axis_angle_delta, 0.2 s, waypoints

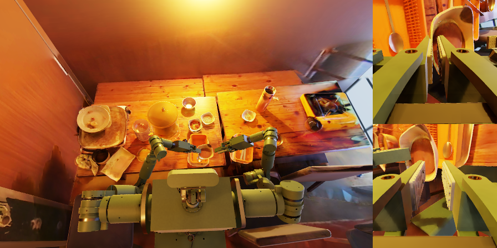R 338 -183 216, 5 66 -75, -5 -75 -66, 21. L 356 -64 177, 9 -70 -71, -13 -72 68, 5. Camera -119 22 1366, 49 -1 -87, -4 -100 -1

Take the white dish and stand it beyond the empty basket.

right position: 0.0 0.9 -1.0; rotation: -0.31 0.95 0.00 0.1; gripper: 2.2
left position: 0.0 -0.1 0.0; rotation: 0.64 -0.66 -0.40 0.1; gripper: 0.0
